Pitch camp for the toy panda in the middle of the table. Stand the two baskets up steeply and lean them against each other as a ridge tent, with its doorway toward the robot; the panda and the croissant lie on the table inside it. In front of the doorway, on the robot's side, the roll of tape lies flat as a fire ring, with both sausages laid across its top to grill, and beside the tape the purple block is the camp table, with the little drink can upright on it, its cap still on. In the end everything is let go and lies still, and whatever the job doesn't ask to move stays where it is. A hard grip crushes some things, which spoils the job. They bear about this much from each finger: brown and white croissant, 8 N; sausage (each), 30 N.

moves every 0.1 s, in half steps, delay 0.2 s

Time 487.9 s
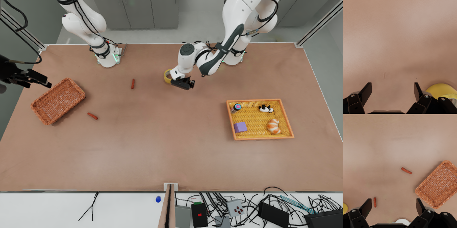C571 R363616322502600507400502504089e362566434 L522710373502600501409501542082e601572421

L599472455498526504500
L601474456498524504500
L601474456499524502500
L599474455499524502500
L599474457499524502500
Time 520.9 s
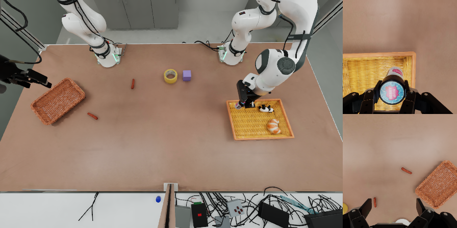C571 R363616322502600507400502504089e362566434 L610693334501600500499500600047e622563435

L445496553
L437492567
L433486576
L435480581496494498490
L439476583494494498490
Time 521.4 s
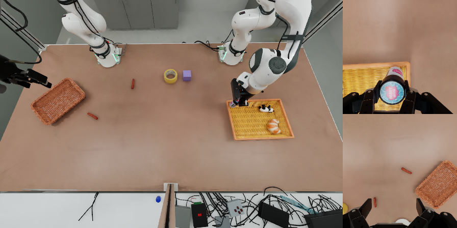C571 R363616322502600507400502504089e362566434 L600695341499600502501498600047e621563437

L441476582494494498490
L441478582494496498490
L442480580494496498490
L442482580494496498490
L443482578494494498490
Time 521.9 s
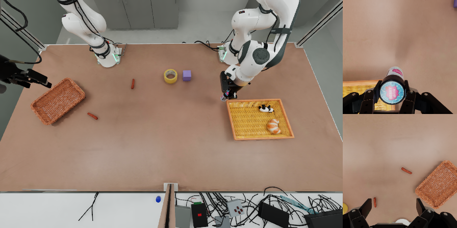C571 R363616322502600507400502504089e362566434 L586694353499600502501498600047e618562446

L443482578494494498490
L444482576494494498490
L444482576494496498490
L446482575494496498490
L446482575494496498490
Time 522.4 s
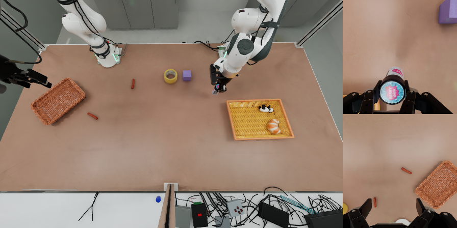C571 R363616322502600507400502504089e362566434 L572694365499600502501498600047e617561453

L446482575494494498490
L446482575495494496490
L447482573495496496490
L449482574494496498490
L449482574494496498490
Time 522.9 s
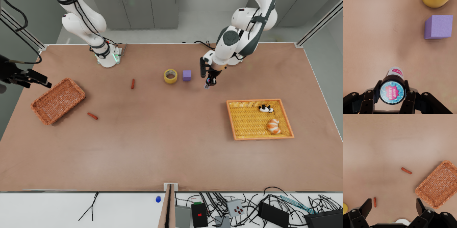C571 R363616322502600507400502504089e362566434 L559694377499600502501498600047e616562458

L452482573494494498490
L450482572495494496490
L451480570494494498490
L447480569496496498490
L441478566
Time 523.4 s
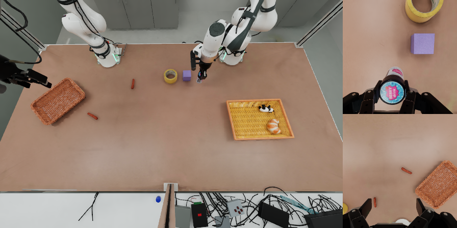C571 R363616322502600507400502504089e362566434 L547695390500600502500498600047e615562462

L440476564496496498490
L439478563496496498490
L442482560
L456486547
L465496537
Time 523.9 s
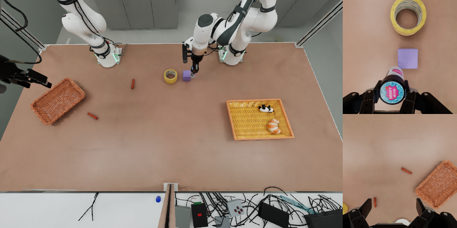C571 R363616322502600507400502504089e362566434 L535693402499600500501500600047e615562464

L471506531
L473512528
L477510518
L480512511
L485514505
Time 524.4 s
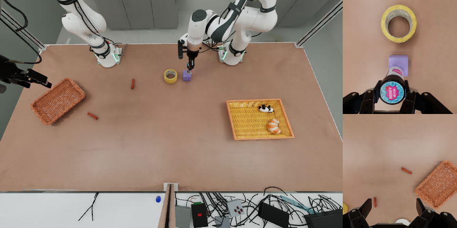C571 R363616322502600507400502504089e362566434 L530694408500600500500500600047e614563464

L488516502
L489518500
L493516497
L495516496
L497516492
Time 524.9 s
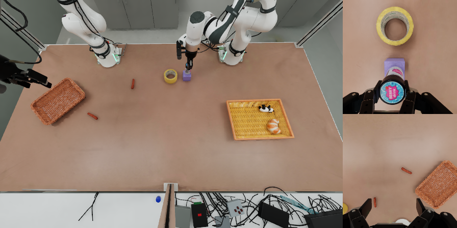C571 R363616322502600507400502504089e362566434 L529697410499600501500499600047e612562461

L499512493
L499508493
L499504493
L499500491
L499500491
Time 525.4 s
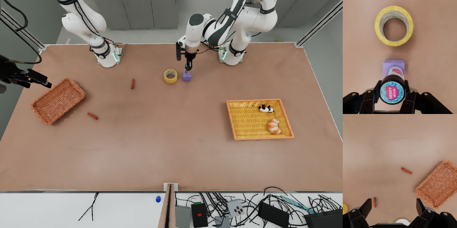C571 R363616322502600507400502504089e362566434 L528699410499600502500498600047e611562458

L501500492
L498500495
L497500497
L496498498
hold
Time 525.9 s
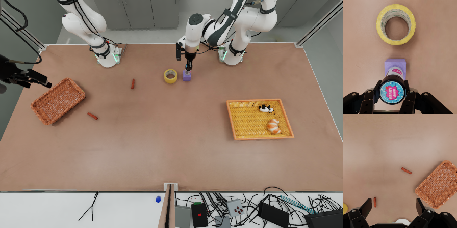C571 R363616322502600507400502504089e362566434 L529699409500600500499500600047e611562458

hold
hold
hold
hold
R503506503500500500460 L502500501500500500518
R507512509500500500460 L502500501500500500518
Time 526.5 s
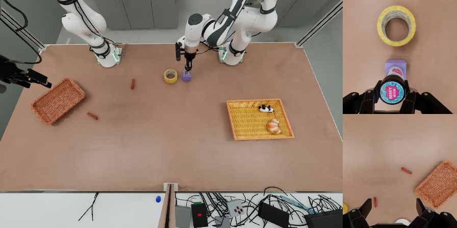C571 R363616322502600507400502504089e362566434 L528699409500600500499500600047e611562457

R516526520500500500460 L502500501500500500518
R524542530500500500466 L502500501500500500512
R534558543497500501482 L502492501
R541566557496502500489 L502484501
R545572567 L504466500
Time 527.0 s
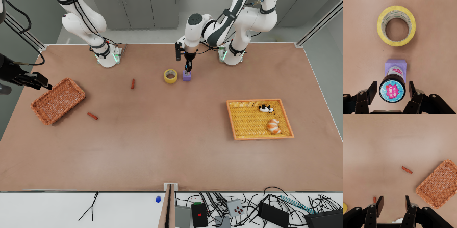C571 R365620324502600509400502503037e362565436 L528699409500600500499500600065e611562457

R545572573496504500500 L507448499501498498500
R544574575494504499500 L519436491500494500516
R543574573494504499500 L530430486499492502516
R543574573494504499500 L549440477497488503515
R546574572494504499500 L564452471497486503500
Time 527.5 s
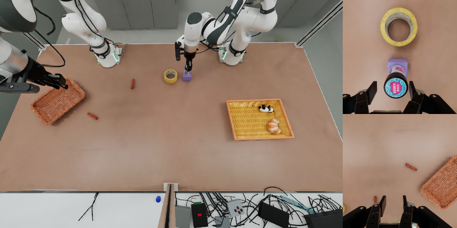C571 R373633333502600508400501502037e363564446 L528694407502600502495499600079e612562459

R546574572494504499500 L578468464497482503500
R546574570494504498500 L588482461498480504500
R546572570494504498500 L591490458498478504500
R546572570493504497500 L594494457498478504500
R547570568493504497500 L592496457498478504500
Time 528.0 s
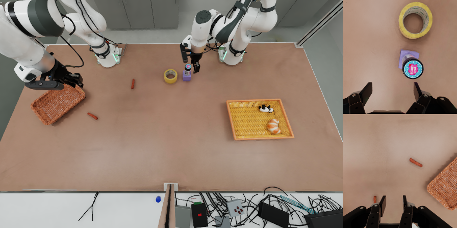C571 R380646343500600507400500502037e364563455 L539689397502600501482499598081e616562465

R548570570493504497500 L590498458498478504500
R548570570494506498500 L588498457496478505500
R546570570495506496500 L586500456496478505500
R545568567493504495500 L586500456496478505500
R544568566493504497500 L587500454496478505500
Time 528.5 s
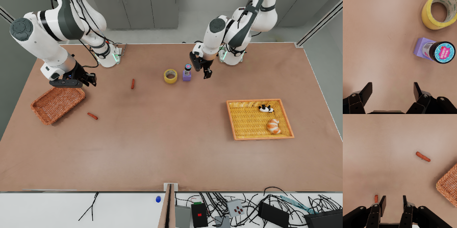C571 R388660352499600506400499502037e364563462 L554691387502600502466499594081e617562465

R544568566493504497500 L588502452494478504500
R545568569493506497500 L586502452494478504500
R545568569493506497500 L586504452493480501500
R543566568494506498500 L586504452493480501500
R541566567494504498500 L586506450494480499500
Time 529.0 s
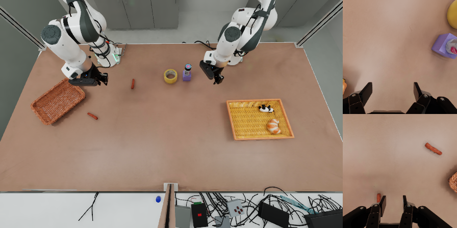C571 R395672361499600505400499502037e364564466 L567692378501600503452498588081e617562464

R540566565494504498500 L586508450496480500500
R540566565493504497500 L585512449496480500500
R540566565493506497500 L580516449497478501500
R538566564493506497500 L576520450499478502500
R538566564494506498500 L574522449499478502500
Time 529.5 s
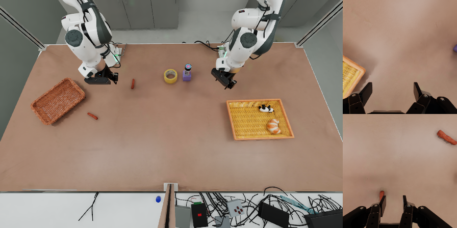C571 R403686372499600504400499501037e365564468 L584693366501600500438500578081e617562461

R536566563494504498500 L571520445499476502500
R539568562494504498500 L568518442499476502500
R540572560496504498500 L565516439499476502500
R540576560497506497500 L565516439499476502500
R542580559499506497500 L566516437499474502500
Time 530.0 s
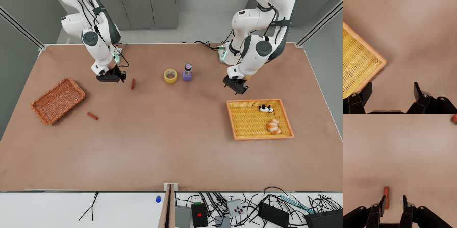C571 R410698382499600501400499501037e366564468 L599695357501600500427501568081e618561453

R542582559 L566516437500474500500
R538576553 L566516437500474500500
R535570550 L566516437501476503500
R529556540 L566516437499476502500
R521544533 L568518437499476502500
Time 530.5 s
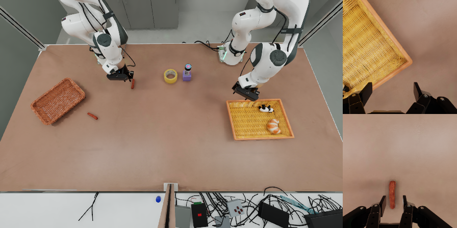C571 R417710391499600500400499502037e369564463 L613697346501600500416501555081e621562443

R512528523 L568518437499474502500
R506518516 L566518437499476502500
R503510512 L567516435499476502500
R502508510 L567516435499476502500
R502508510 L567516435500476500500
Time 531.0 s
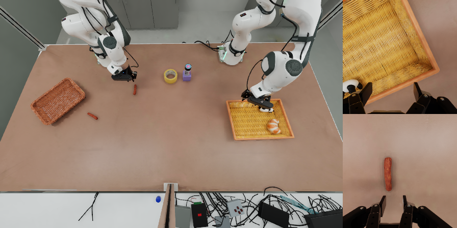C571 R420715394499600501400499502037e371564457 L627700336500600501409500540081e626564432

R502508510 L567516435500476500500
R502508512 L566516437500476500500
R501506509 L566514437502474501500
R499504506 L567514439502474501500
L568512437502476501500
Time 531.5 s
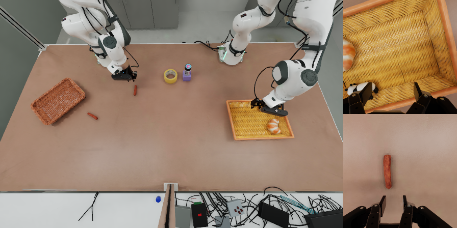C571 R420715395500600501400500504037e371564457 L641702325500600500403500525081e632568422

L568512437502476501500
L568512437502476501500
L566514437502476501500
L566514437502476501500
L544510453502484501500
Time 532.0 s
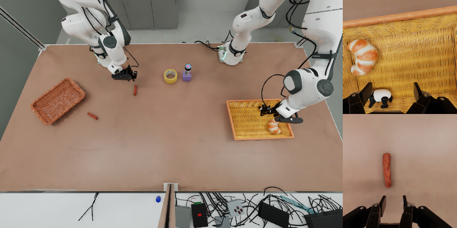C571 R420716396500600501400500504037e371564457 L655705314500600500400500508081e637573413

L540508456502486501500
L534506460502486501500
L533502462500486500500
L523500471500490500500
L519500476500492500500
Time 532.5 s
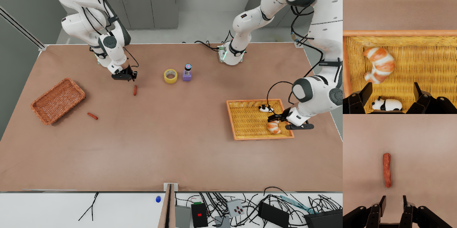C571 R420716396500600501400500504037e371564457 L665707306500600500400500497081e641578406

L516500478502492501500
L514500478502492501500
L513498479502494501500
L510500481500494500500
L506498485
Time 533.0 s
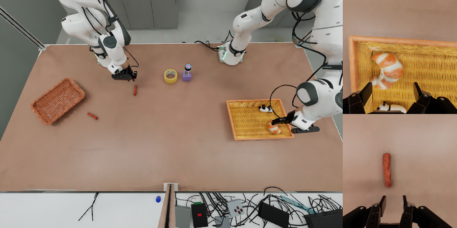C571 R420716396500600501400500504037e371564457 L670708303501600500400501491081e643581403

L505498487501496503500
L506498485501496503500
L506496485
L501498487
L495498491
